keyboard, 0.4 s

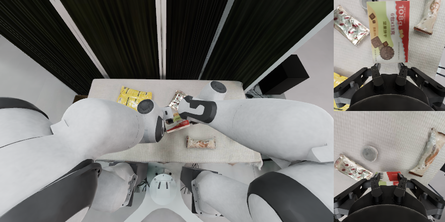R 152 754 260, -18 98 -5, 23 -1 -97, 55. L -13 784 221, 20 98 5, 24 0 -97, 55. Camera 849, 1 93 37, 100 -1 0

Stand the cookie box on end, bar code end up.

R> d43 r14 s4 e1 l1 L> d48 f2 e2 l1
